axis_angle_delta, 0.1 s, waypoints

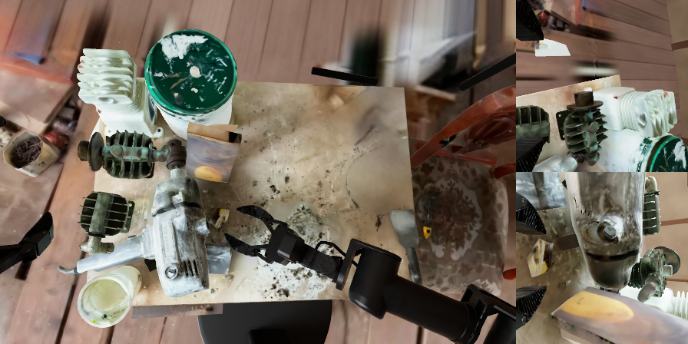R 300 160 46, 39 80 -46, 90 -44 0, 60. L 330 535 255, 65 -14 -74, -21 -98 0, 105. Camera 288 199 859, 17 -12 -98, -1 -99 12

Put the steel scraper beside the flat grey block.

right position: -2.1 -6.0 1.0; rotation: 0.13 0.00 -0.99 3.5; gripper: 6.0
left position: 0.1 0.0 0.0; rotation: -0.06 -0.73 0.68 0.1
